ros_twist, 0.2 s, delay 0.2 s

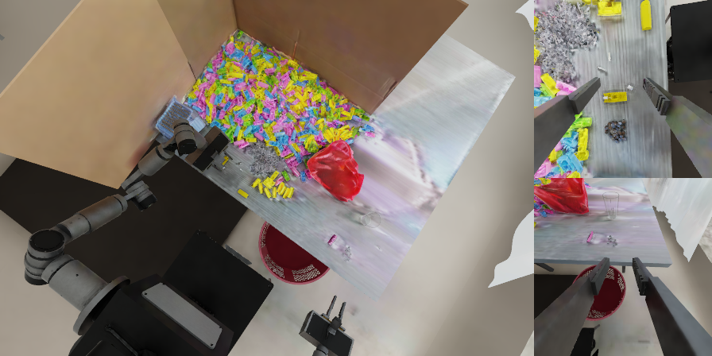R 317 -407 116, 79 -1 -61, 1 -100 3, 31. L 493 232 62, 2 -36 -93, -99 10 -6, 57. Camera 391 -46 1232, 13 9 -99, 57 -82 0

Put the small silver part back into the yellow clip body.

right_twist: {linear: {x: 0.000, y: 0.000, z: 0.000}, angular: {x: 0.00, y: 0.00, z: 0.00}}
right_gripper: {position: 0.030}
left_twist: {linear: {x: -0.009, y: 0.040, z: -0.012}, angular: {x: 0.48, y: -0.05, z: -0.96}}
left_gripper: {position: 0.057}
